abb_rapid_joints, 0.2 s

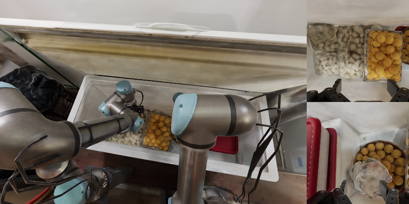R joints 95 -40 115 -154 -111 11, 471 -211 430, -14 -37 -92, 2 93 -37, 64. L joints 60 -66 127 -144 -94 -208, 430 184 565, -14 0 -99, -2 -100 1, 88. Camera 182 -47 1456, 36 12 -92, 15 -99 -7
T_ROB_R: MoveAbsJ [95.5,-40.2,115.1,-153.8,-110.9,10.7], vmax, fine, tool0;
T_ROB_R: g_MoveTo 64.1;
T_ROB_L: MoveAbsJ [60.3,-65.8,127.1,-144.3,-93.9,-207.8], vmax, fine, tool0;
T_ROB_L: g_MoveTo 87.5;

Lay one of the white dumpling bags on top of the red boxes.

T_ROB_R: MoveAbsJ [97.6,-36.4,112.3,-154.0,-113.0,13.3], vmax, fine, tool0;
T_ROB_R: g_MoveTo 64.2;
T_ROB_L: MoveAbsJ [62.9,-66.5,127.9,-144.1,-93.5,-205.3], vmax, fine, tool0;
T_ROB_L: g_MoveTo 87.4;
